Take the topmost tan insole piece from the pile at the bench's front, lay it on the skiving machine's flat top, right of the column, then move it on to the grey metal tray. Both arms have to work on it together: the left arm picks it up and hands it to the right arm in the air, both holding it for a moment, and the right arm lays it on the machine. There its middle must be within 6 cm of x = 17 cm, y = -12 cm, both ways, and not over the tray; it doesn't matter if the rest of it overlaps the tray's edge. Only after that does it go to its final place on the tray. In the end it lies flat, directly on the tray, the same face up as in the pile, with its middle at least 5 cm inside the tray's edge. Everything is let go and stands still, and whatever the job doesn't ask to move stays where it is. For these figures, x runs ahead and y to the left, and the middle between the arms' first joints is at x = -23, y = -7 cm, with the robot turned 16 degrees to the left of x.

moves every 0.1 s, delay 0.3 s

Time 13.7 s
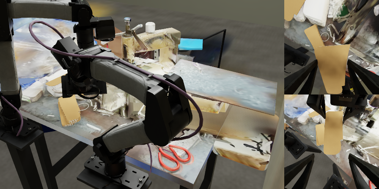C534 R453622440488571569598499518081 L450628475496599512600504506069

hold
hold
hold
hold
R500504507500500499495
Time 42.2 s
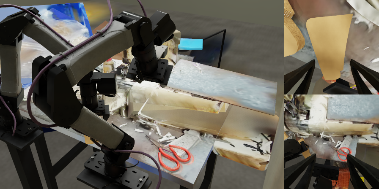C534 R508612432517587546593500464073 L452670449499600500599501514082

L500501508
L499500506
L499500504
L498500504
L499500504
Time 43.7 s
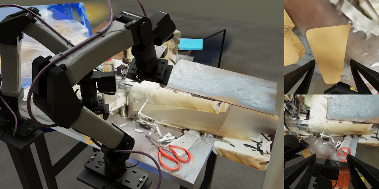C534 R508612432517587546593500464073 L452671453500600500599500512082

L501498501
L501498500
L501498500
L501498500
L501498500
L500498500
L500498500
L500498500
L501498500
L501498500
L501498500
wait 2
L500500500
L499501500
L498503500500500501500
L498504500
L498505500500500502500
L497507500
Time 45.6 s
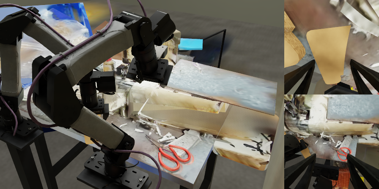C534 R508612432517587546593500464073 L452671453501600500599500512082

L497506500
L497506500500500503500
L498506500
L498505500
L498505500
L498505500
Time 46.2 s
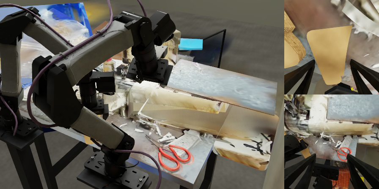C534 R508612432517587546593500464073 L452671453500600500599500512082

L498505500
L498505500
L498505500
L500500500500500500500
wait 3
L499502500500500501500
L498503500
L498503500500500501495
L498503500500500501495
L498503500500500501492
L498503500500500502492
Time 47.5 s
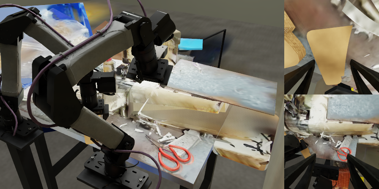C534 R508612432517587546593500464073 L452671453500600500599500512081

L498503500500500502492
L498503500500500501492
L498503500500500501492
L497503500500500502492
L497503500500500501495
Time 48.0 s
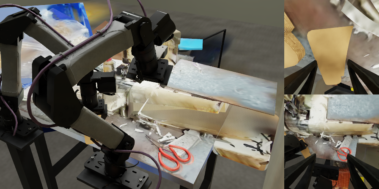C534 R508612432517587546593500464073 L452671453500600500599500512068

L497503500500500501495
L497491500500500501506
L497480500
L497465502500501501500
L500452503
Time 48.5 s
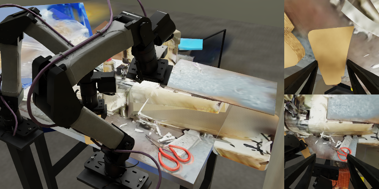C534 R508612432517587546593500464073 L452671453500600500599500512066

L501447504500502498500
R485503502502496499505 L497448505
R470506504504492499505 L492451505500502502500
R459510505505489499500 L491451505500502502500
R459513503505491500500 L491451510500503501500
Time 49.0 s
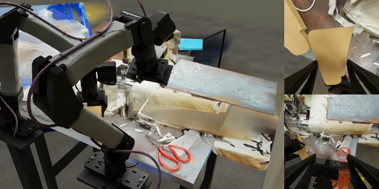C534 R507612432517587546594500465074 L453660454501600500599499511066

R463514504504493500500 L490452515500503501500
R466515506504495500500 L489454519500503501500
R468513508505496500500 L489456521500504501500
R470512508506498499500 L488457523500505501500
R471510510507500499500 L488458524500505500500
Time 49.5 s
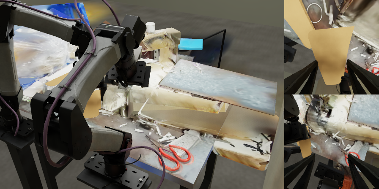C534 R488614433506582556599501487077 L454644458500600500600500509066

R471510511508501498500 L489469515500504500500
R473509513509502499500 L490481505500504501500
R476507515510504499500 L491490499500503502500
R487504515508507499500 L495491498
R490503515508507499500 L498491499
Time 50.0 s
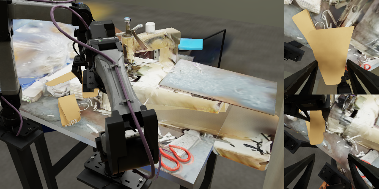C534 R469619434492580560599502511077 L452632468501600500600499508066

R490504514507505499500 L499491499
R488505512507503498500 L499491500
R489505511506502498500 L499491500
R491504511505502498500 L500491500
R494504510505503498500 L500491499
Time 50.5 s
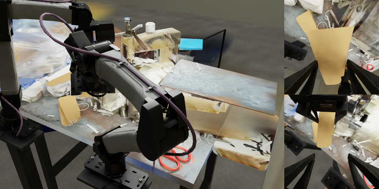C534 R460620436489575565599502515077 L451631468498600499600502506066

R495503509505503498500 L500491500
R495504508504502498500 L500492500
R496504508504502498500 L500492500
R496505507504502498500 L500492499
R498505506504502497500 L500492500
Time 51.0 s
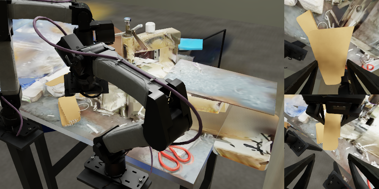C534 R455621438487573567598502518077 L451631468498600499600502506066

R501504506503503497500 L500492500
R503503506503504497500 L500492500
R504503506503504498500 L500492500
R504503506503504498500 L500492500
R504503506503504498500 L499493500
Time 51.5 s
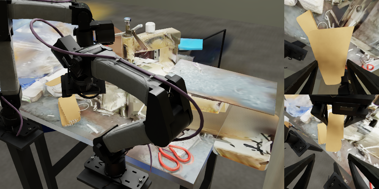C534 R452622438485572567598501520077 L451631468498600499600502506066

R504503505502504498500 L499494499
R505503505502503497500 L499496499
R505503505502503497500 L499496500
R505503505502503497500 L500496500
R504503504502503497500 L500496500
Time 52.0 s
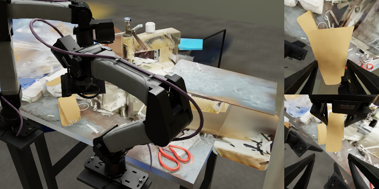C534 R452622438485572568598502520077 L451630468498600499600502506066

R504503504502503497500 L500496500
R504503505502503497500 L500496500
R505503505502503497500 L499496500
R505503505502503497500 L499496500
R504503505502503497500 L499497500
R504503504502503497500
R504503504502503497500
R504503505502503497500
R505503505502503497500
R505503505502503497500
R504503505502503497500
R504503504502503497500
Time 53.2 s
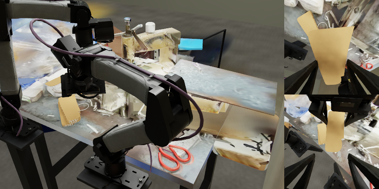C534 R452622438485572568598502520077 L451629468499600499600501506066

R504503504502503497500
R505503505502503497500
R503509512502504497500
R502513518502504497500
R500517521502504497500
R498515519502502498500
R496509513
R497507512
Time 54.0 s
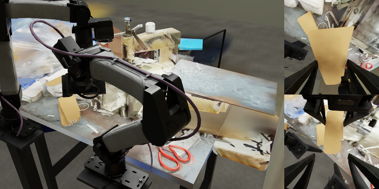C534 R453624441488572568599501517077 L450629468500600500600500506066

R497507511
R499510511
R499511510
R499510510
R500510510
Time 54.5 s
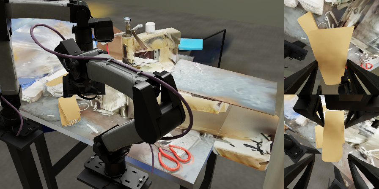C534 R452626445488572569599501516077 L450629468500600500600500506066

R500508508
R500506506
R501505504
R501505503
R502505503
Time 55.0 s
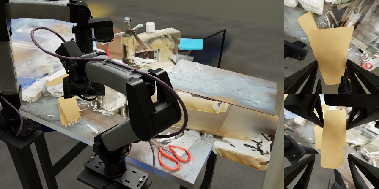C534 R451629447488572569599501516077 L450629468500600500600500506066

R502506503
R503506503
R503505502
R503505502
R503506502
R503506502
R503506502
R503506502
R503506502
R503506502
R503505502
R502502503
R502500503
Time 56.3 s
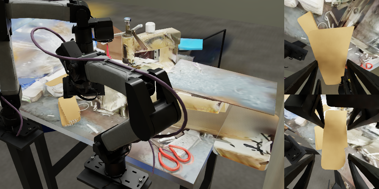C534 R451629448488571569599501517077 L450629468500600500600500506066

R502499502
R502499502
R502500502
R502500502
R503499502
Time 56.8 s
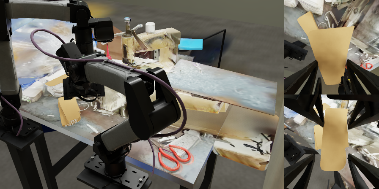C534 R450630448488572568599500517077 L450629468500600500600500506066

R503499501
R503499501
R502499501
R505497502501501499495
R507495503501501499495
R506495503501501499495
R503495501
R500495500
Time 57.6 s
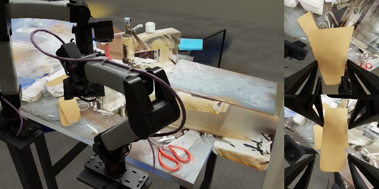C534 R451630448489572568599499516075 L450629468500600500600500506066

R500495500
R500495499
R500495500
R500495499
R500495499
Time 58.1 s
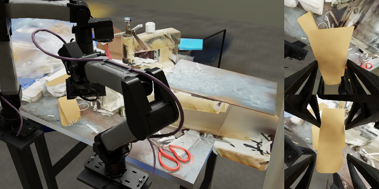C534 R452630449490572569599498516072 L450629468500600500600500506066

R500495499
R500495499
R500495500
R500496500
R499496500
R499496500
R500496500
R500496500
R499496500
R499496500
R499496500
R499496500
R500496500
R500496501
R500495501
R499495501
R499496501
R499496500
R499496500
R498496500
R498496501
R498496501501500501495
R499496501501500501495
R499497501501500501492
R499497501501501501492
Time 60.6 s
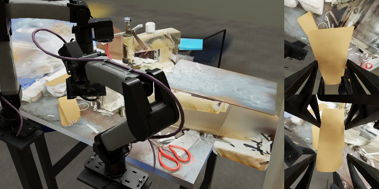C534 R453630448490572569599498516071 L450629468500600500600500506066

R498496501501500501492
R499497501501500500492
R499497501501500500492
R499496501501501500492
R499496501501501500495
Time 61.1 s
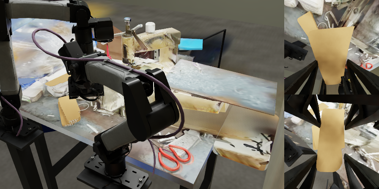C534 R452630448490572569599498516058 L451629468500600500600500506066

R499497501501501500495
R499496501501501500506
R499496501
R499496501
R500496501
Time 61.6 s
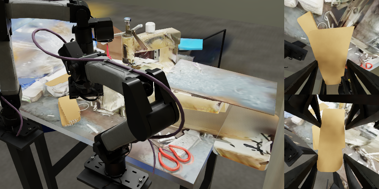C534 R452630448490572569599498516056 L451629468500600500600500506066

R500497502
R500497502
R500497502
R500497502
R500497502
R500497502
R500497502
R500496502
R500497502
R500497502
R500497502
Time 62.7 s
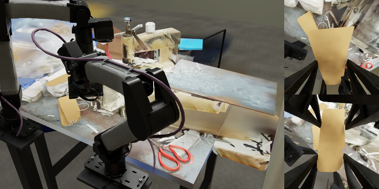C534 R452630448490572568599499516056 L450629468500600500600500505066

R500497502
R500497502
R500497502
R500497502
R500497502
R500497502
R500497502
R500497501
R500498501
R500498501
R500498501 L500501500500500500524
R500498501 L500501500500500500524
L500501499500500500514
R500504498
R500506497497498500500
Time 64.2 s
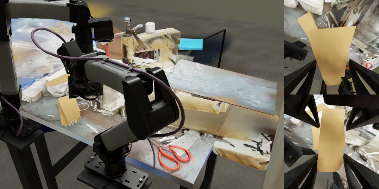C534 R452629449491571570599498515056 L450629468500600500600500505082

R500506497497498500500
R500506496497499500500 L495486501501501500500
R499506496497499501500 L490472504502502499500
R499506496497499501500 L490471504
R514508490497506500500 L485472505507504499500
